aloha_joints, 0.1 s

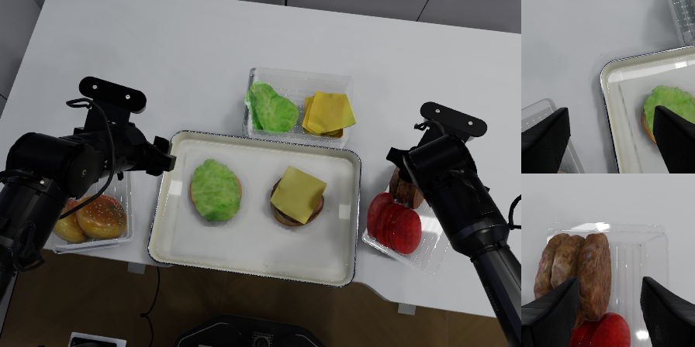R joints 24 103 -82 -25 68 51, 383 -231 121, 28 -33 -90, -38 -90 21, 46. L joints -8 81 -67 -4 51 3, 353 232 167, 48 -7 -87, -17 -99 -1, 62. Camera 142 17 755, 30 5 -95, 15 -99 0
[-0.137, 1.411, -1.175, -0.067, 0.898, 0.046, 0.62, 0.421, 1.793, -1.438, -0.433, 1.183, 0.891, 0.46]

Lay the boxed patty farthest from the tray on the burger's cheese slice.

[-0.086, 1.306, -1.079, -0.026, 0.961, 0.096, 0.75, 0.421, 1.793, -1.438, -0.433, 1.183, 0.891, 0.44]
